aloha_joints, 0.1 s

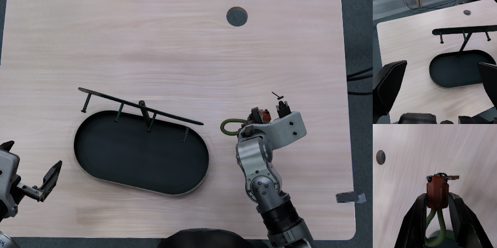R joints -35 -5 20 6 81 -8 -70, 333 -103 114, 54 -17 -82, -80 -39 -45, 23. L joints -5 47 54 -43 1 84 -83, 220 282 288, 76 -30 -57, -35 -94 3, 82. Camera 116 31 1065, 21 1 -98, 4 -100 0
[-0.084, 0.823, 0.951, -0.748, 0.019, 1.471, -1.448, 1.00, -0.614, -0.079, 0.344, 0.101, 1.408, -0.137, -1.227, 0.29]

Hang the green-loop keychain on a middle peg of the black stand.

[-0.084, 0.823, 0.951, -0.748, 0.019, 1.471, -1.448, 1.00, -0.495, -0.110, 0.465, -0.003, 1.294, -0.140, -1.110, 0.23]
